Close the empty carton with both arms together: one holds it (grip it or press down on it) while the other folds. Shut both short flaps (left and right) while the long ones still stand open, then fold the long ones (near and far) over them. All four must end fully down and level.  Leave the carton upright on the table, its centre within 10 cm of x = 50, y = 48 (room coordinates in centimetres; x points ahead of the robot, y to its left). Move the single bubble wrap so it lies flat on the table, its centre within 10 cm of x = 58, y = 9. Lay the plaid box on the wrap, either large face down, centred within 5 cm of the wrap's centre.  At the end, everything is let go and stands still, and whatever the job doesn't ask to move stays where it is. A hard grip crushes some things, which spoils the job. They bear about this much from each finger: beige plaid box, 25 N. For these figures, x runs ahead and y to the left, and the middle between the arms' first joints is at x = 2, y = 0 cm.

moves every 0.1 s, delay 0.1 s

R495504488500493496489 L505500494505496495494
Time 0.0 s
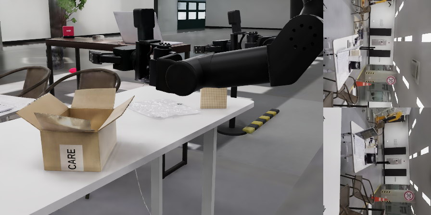C514 R528533599414509551551500586107e640509518 L457526503423493563564498577107e569511426

R491507475500487492489 L510500489510493491494
R490507470501485491481e525495527 L515501489512492490489e513494486
R489508470501484491487e525494534 L515501489512492489492e512494486
R489509469502483490482 L516501490511493490489
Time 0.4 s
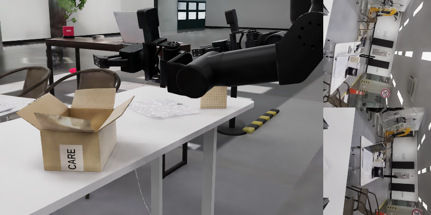C514 R525536590408518536536496593091e645508523 L460526498416495553553479582098e573509423

R488507469501484491487 L515501489511492490493
R488506470501484491481e508495531 L515501488512492489490e512494490
R488506471501484491487e506495534 L515500488512492489493e509494488
R488505471502483491481 L515500489512492490489
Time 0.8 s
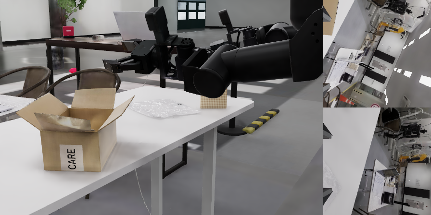C514 R521540577406531514512492599070e649506534 L465527493409500542538457582086e579507420

R487505470501484491487 L515499489512493490492
R488505471501484491481 L515500488512492489489e509494491
R487505471501484492487 L514500488512491490493e507494490
R487505472502484492482 L515500490512493490490
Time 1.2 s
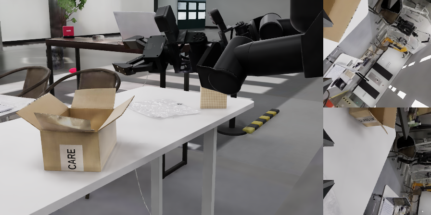C514 R516544564410544492487492599048e647505544 L470527487405508530519439576074e583504418

R488506472502484492487 L515500489512492489493
R488506472501485491481 L514499487512491489489e507494493
R488507472501485491487 L514499489513492490492e503495491
R487505472501484492481 L514499490512493490489
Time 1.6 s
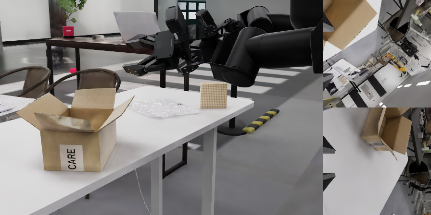C514 R512547552421555473464494593027e639505552 L476527482404518520499424565062e587502416

R488506473502484491487 L515500489512492490493
R487506474502484491481 L513502488512491490491e503496495
R486505472501484492487 L512506490512491489494e497499493
R490502484501491496495 L508512495512493490500
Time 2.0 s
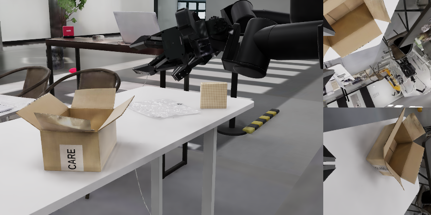C514 R509551540437565457443500582003e628504558 L481529477405530512479415549051e589500414

R495499496 L505519498513492490500
L504523498512491490500e491507506
L503525499512491490500e486508502
L502522501511494491500
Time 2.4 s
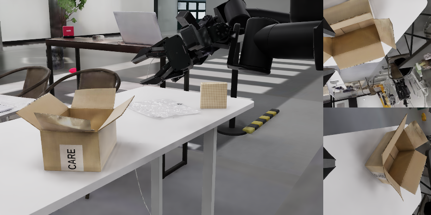C514 R507551537441567455439500579000e624504560 L484537474410543507461413529049e588501416

L502518500509495493500
L501514499507495494500
L500508499504496497500e482506494
L500506498503497498500e476507490
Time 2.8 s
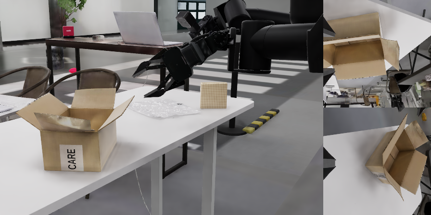C514 R507551537441567455439500579000e623504560 L485545473414552504449415513049e585503417

L500507503503499497500
L500507502504498497500
L500507500504498497500e485504495
L500506498503497497500e480504492
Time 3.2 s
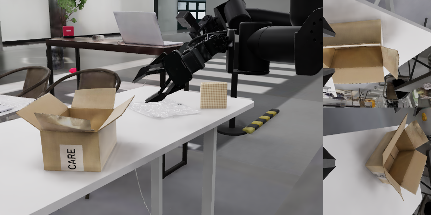C514 R507551537441567455439500579000e623504560 L485549473417556505445417507048e580505415

L499505502503499498500
L500505503503499498500
hold
Le490502496
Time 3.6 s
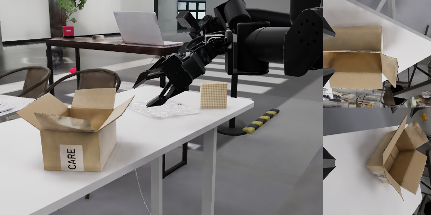C514 R507551537441567455439500579000e623504560 L485550474418558505443418504048e575506413

Le490501496
L499499502
hold
L501501498
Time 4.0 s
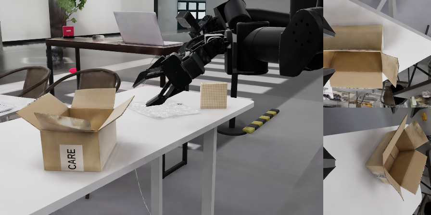C514 R507551537441567455439500579000e623504560 L485550474418557506443418504048e574506413

hold
hold
hold
hold
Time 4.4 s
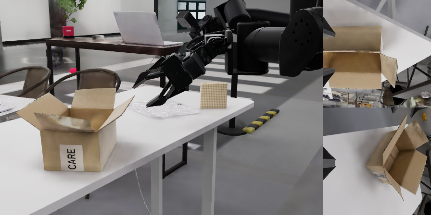C514 R507551537441567455439500579000e623504560 L485550473418557505443418503048e573506413

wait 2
L489510500
L478521499
L477516497
L479512498499499502491e475505500
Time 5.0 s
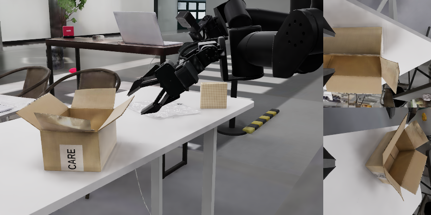C514 R507551537441567455439500579000e623504560 L480556473419558505442418503048e569507413

L480513500500500501491e473504500
L480510503499501501494
L487505501
L489505500500500501491
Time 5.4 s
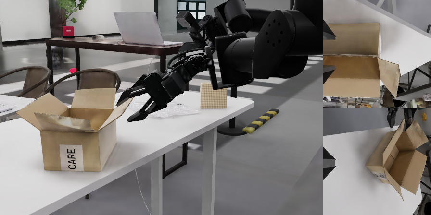C514 R507551537441567455439500579000e623504560 L474561473418557505443418504040e562509414

L490506500500500501491e487501499
L490505499500499500494e485501499
L491503502
L493503501
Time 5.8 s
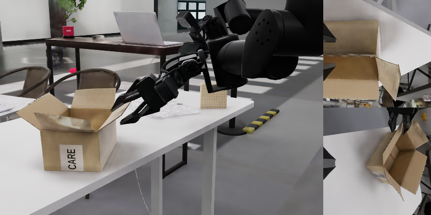C514 R507551537441567455439500579000e623504560 L470563473418557505443418503032e559509414

L494504500
L493504500
L493504500e490500499
L496502500e492500498
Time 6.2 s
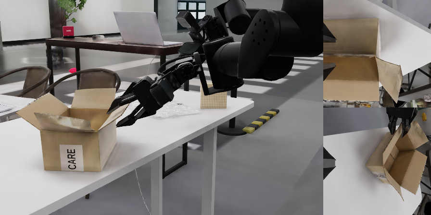C514 R507551537441567455439500579000e623504560 L468565474418557505443418503032e557510415

L497498501
hold
hold
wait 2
L500500500500500500468
